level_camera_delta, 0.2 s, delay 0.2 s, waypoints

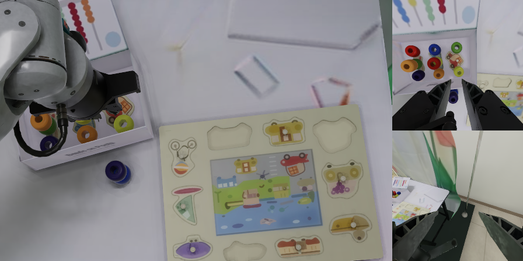R 409 531 185, -29 58 76, 94 0 35, 78. L -222 777 248, 5 100 1, 98 -5 17, 21. Camera 858, -12 95 28, 99 12 0

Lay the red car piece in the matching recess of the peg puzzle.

L500502525499500503493
